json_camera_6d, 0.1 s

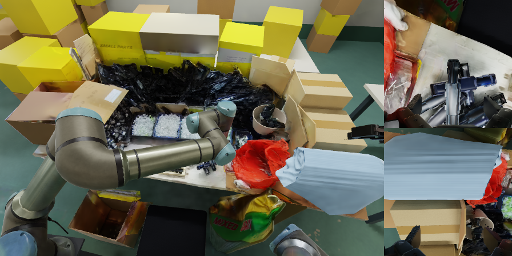R 514 29 541, 3 19 98, -99 -10 5, 88. L 102 145 908, -10 72 68, -97 8 -23, 88. Camera 864, 0 -64 -77
{"right": {"position": [0.514, 0.029, 0.541], "rotation": [-0.108, 0.977, -0.184, -0.994, -0.100, 0.053], "gripper": 0.088}, "left": {"position": [0.102, 0.145, 0.908], "rotation": [0.218, 0.687, -0.694, -0.971, 0.078, -0.228], "gripper": 0.088}}

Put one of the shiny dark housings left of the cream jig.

{"right": {"position": [0.514, 0.029, 0.541], "rotation": [-0.108, 0.977, -0.184, -0.994, -0.100, 0.053], "gripper": 0.088}, "left": {"position": [0.101, 0.147, 0.911], "rotation": [0.218, 0.691, -0.689, -0.971, 0.085, -0.222], "gripper": 0.048}}
